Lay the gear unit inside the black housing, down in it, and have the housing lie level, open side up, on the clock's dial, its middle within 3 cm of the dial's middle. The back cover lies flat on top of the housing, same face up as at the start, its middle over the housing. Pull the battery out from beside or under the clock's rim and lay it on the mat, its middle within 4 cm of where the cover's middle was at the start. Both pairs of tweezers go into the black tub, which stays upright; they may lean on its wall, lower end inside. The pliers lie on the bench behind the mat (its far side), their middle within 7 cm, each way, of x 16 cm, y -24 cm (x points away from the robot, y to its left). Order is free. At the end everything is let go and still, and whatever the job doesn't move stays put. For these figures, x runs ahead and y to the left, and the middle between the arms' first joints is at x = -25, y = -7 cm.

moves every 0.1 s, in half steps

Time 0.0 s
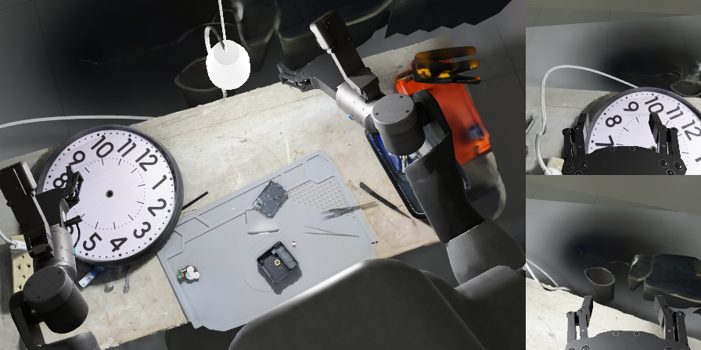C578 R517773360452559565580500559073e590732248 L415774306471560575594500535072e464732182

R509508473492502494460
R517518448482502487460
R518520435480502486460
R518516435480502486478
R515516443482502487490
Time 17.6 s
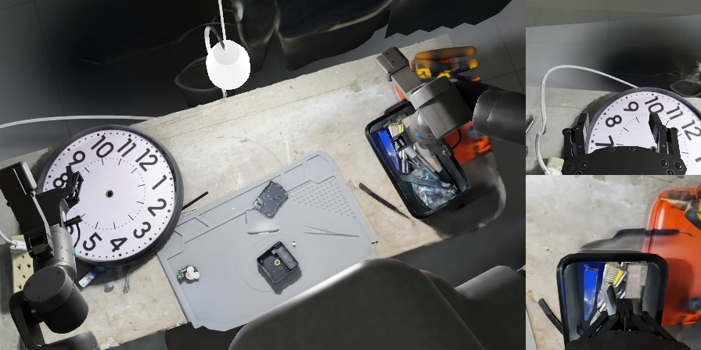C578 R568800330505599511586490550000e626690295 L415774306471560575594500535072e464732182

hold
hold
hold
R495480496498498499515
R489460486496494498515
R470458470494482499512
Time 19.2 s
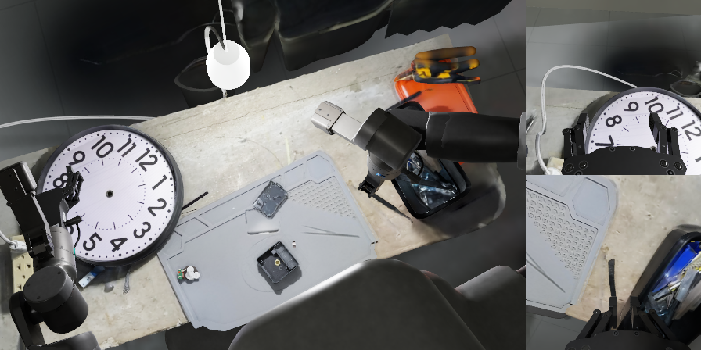C578 R552797310511599500560493579016e617698299 L415774306471560575594500535072e464732182

R492526489499492497500
R490520488498494499500
R493516492
R497514496e488496514
R500514496e489492517
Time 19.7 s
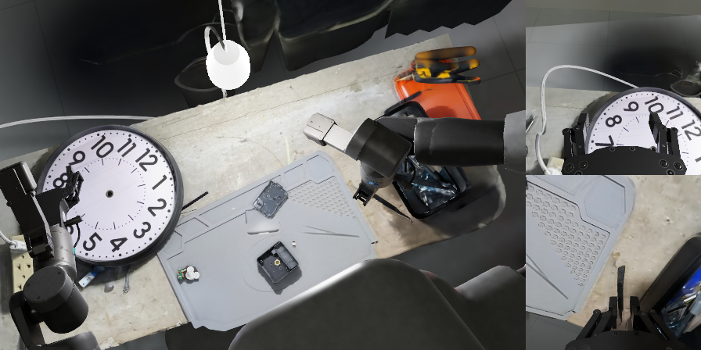C578 R551801308512599499558493581016e614700301 L415774306471560575594500535072e464732182

R500514500
R500514500
R498512499500498500500
R499508497
R500504496e494496508
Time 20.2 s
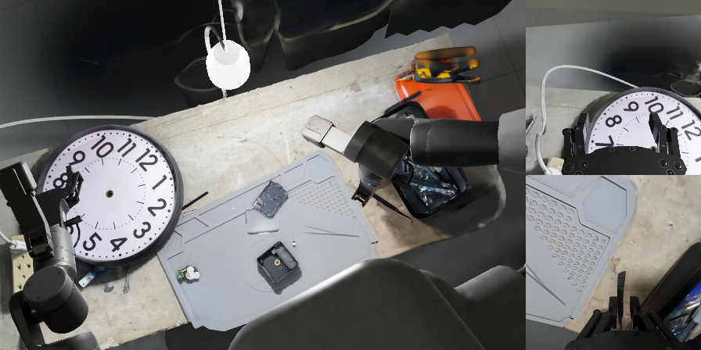C578 R551804308512599500557493582016e612700302 L415774306471560575594500535072e464732182

Re496494509
hold
hold
hold
R500504500
R497510501
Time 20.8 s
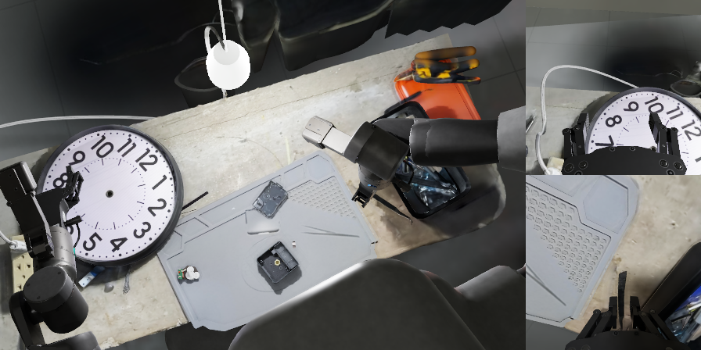C578 R551804308512599500557493582016e612699303 L415774306471560575594500535072e464732182

R497512501
R498514499
R499516497e488498510
R499514497e488496512
R499510502
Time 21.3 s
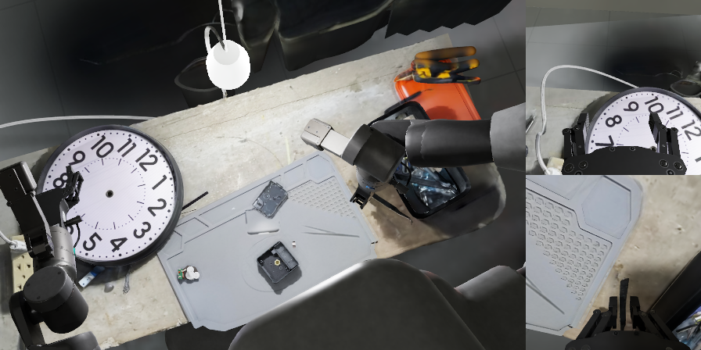C578 R551808308512599499557493582016e610699304 L415774306471560575594500535072e464732182

R499512502
R499512502
R500510500
R499508497
R499506497
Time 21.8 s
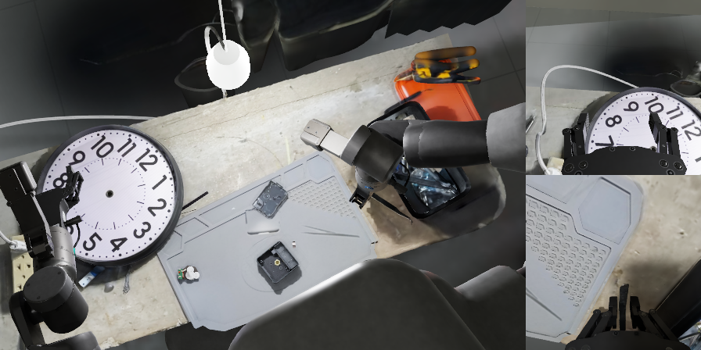C578 R550810308512599500557493582016e609700305 L415774306471560575594500535072e464732182

R499506497e490494511
R500506500e489494513
R500500500
hold
R500498500
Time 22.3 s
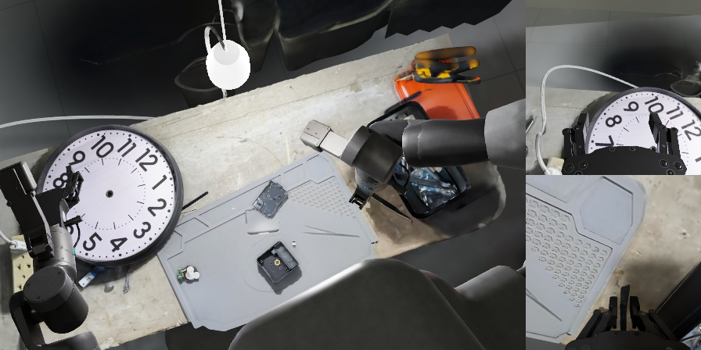C578 R550811308512599500557493582015e608699306 L415774306471560575594500535072e464732182

R500496500
hold
hold
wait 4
R501502498500500500494
R500504500500500500494
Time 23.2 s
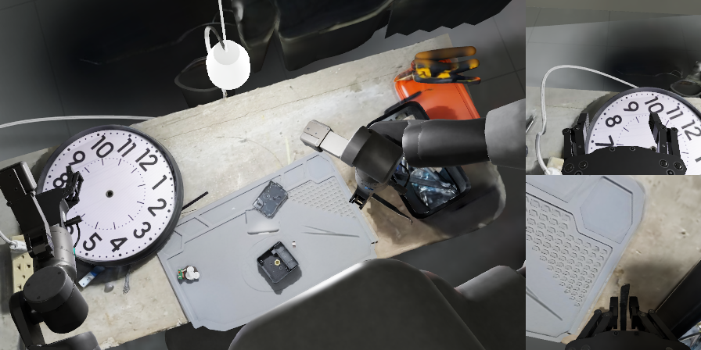C578 R550810308512599500557493582012e608699306 L415774306471560575594500535072e464732182

R500504500500500500492
R500504500500500500494
R500504500500500500495
R500504500
hold
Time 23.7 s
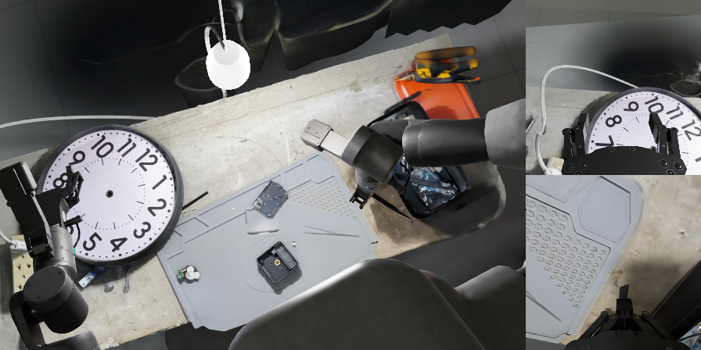C578 R551811308512599500557493582000e608699306 L415774306471560575594500535072e464732182

hold
R501502498500500500504
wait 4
R500496500510498494500
R501490503520496487500
R502490492520496486500
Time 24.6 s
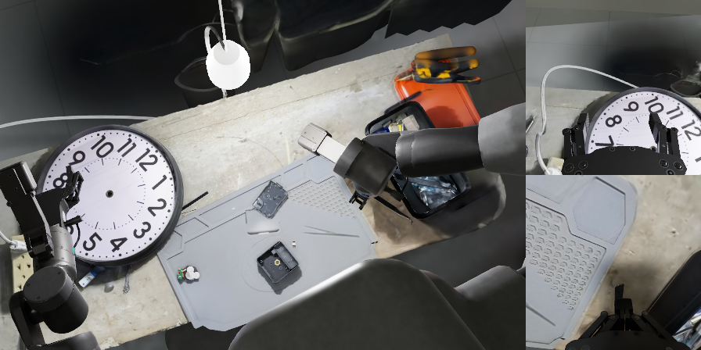C578 R551810309519598510555481581000e606701306 L415774306471560575594500535072e464732182

R508494493523498485500
R504498491511498492500
R506498492511498492500
R513496502522498486500
R507498490513498491500e478506509
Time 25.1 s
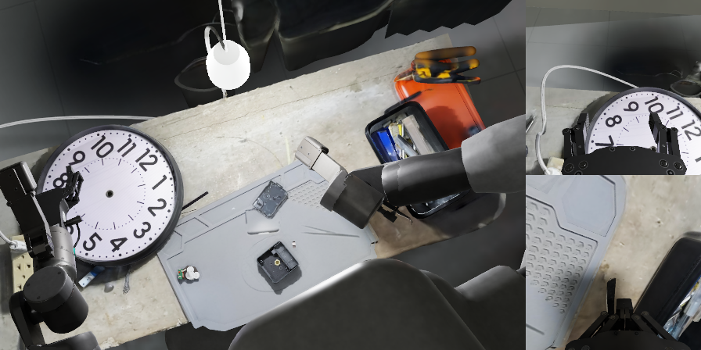C578 R554809310528592526551462577000e603706304 L415774306471560575594500535072e464732182

R506500492507498495500e472484529
R511498505512498495500
R513498504512496493500
R517498506513496491500
R511502510510496494500
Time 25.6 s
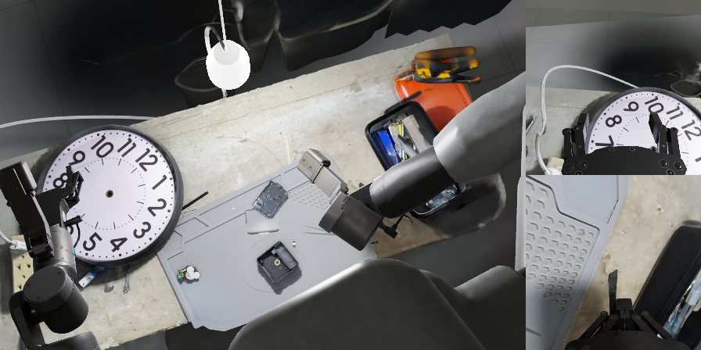C578 R556809308532588535549453574000e590700314 L415774306471560575594500535072e464732182

R506506510507496495500
R503508504
R499506502
R502506501e479490510
R500500500
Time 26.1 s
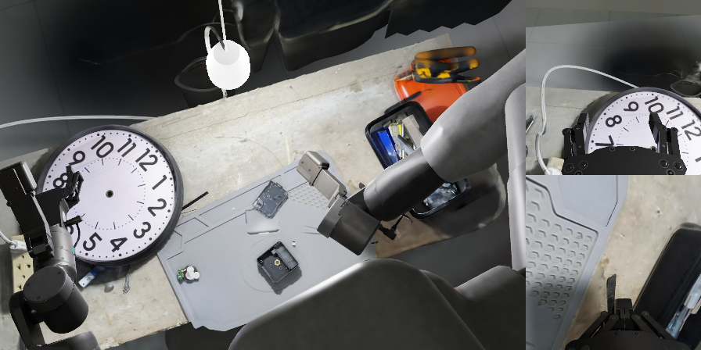C578 R557811309534586538546449573000e584699316 L415774306471560575594500535072e464732182

hold
R501498498
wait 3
Re509504495
R494498490
R486498480e466498506
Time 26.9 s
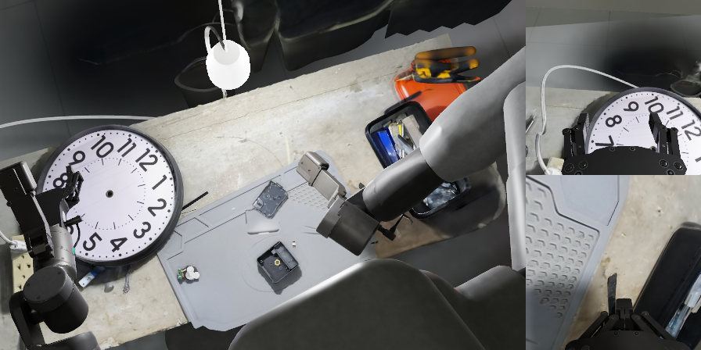C578 R556810309534586538547450573000e583698317 L415774306471560575594500535072e464732182

R483498476e455496509
R486498484
R493494492496500505500
R498488499491500509500
R501486503486502515500
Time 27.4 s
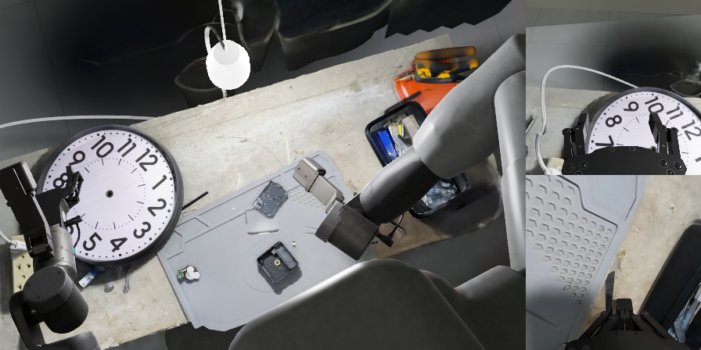C578 R554809304529590533550456575000e581695319 L415774306471560575594500535072e464732182

R499486497482502518500
R500488496480500519500
R496492494477500520500
R498494495479502521500
R498496495479502521500e577480480
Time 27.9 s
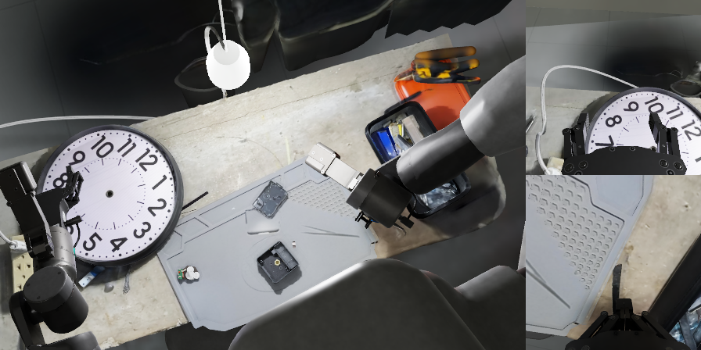C578 R553807302512598513556483581000e595685320 L415774306471560575594500535072e464732182

R503496495480500517500e572488475
R500496496483502516500
R497498496488502512500
R500498500491500509500
R501498503
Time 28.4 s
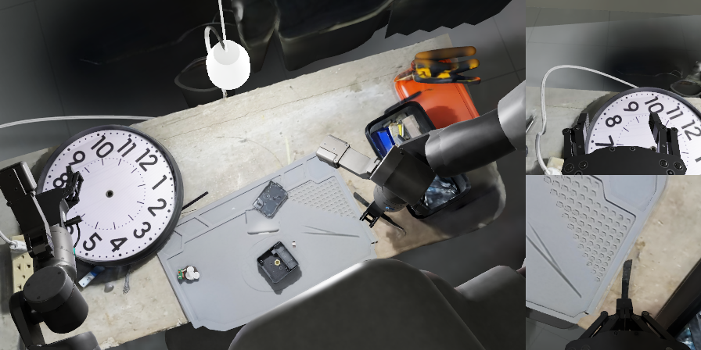C578 R552807299500600500558500582000e605682316 L415774306471560575594500535072e464732182

R505500507e511504492
R502500505e507506495
hold
hold
hold
hold
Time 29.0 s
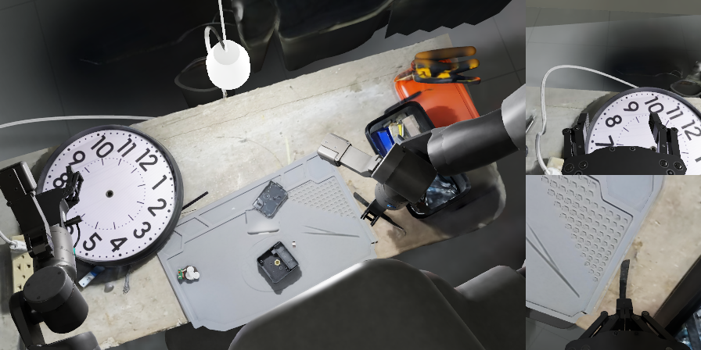C578 R552807300500600500558501582000e607682315 L415774306471560575594500535072e464732182

hold
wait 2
R501506498501504498517
R503510495501506498517
R500510491499504502513
R500510496
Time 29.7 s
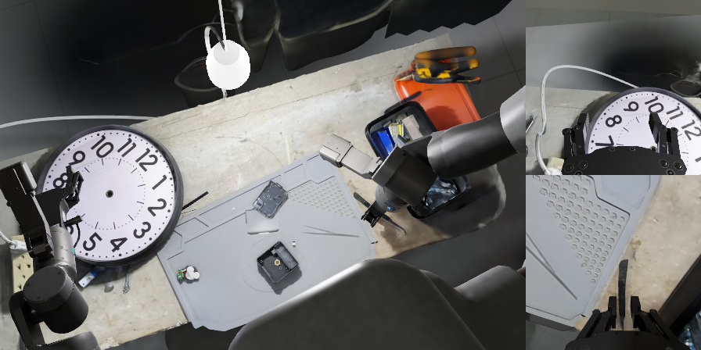C578 R553808300500600501560499580017e606683315 L415774306471560575594500535072e464732182

R498512499
R499512497
R497510496
R499506497
R499506497
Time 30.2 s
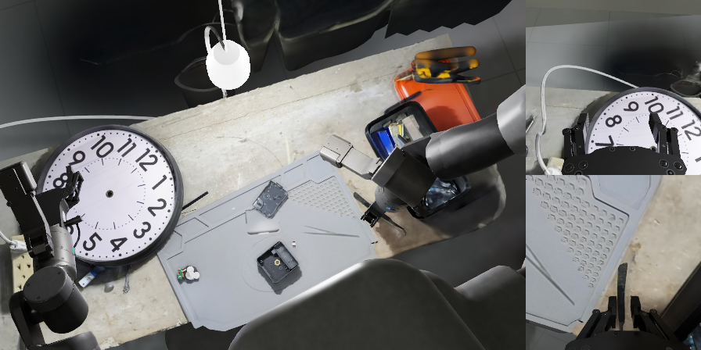C578 R553811300500600501560500580017e606685315 L415774306471560575594500535072e464732182

R499506497
R497506496
R500500500
hold
R502496501
R500494500
R499496497
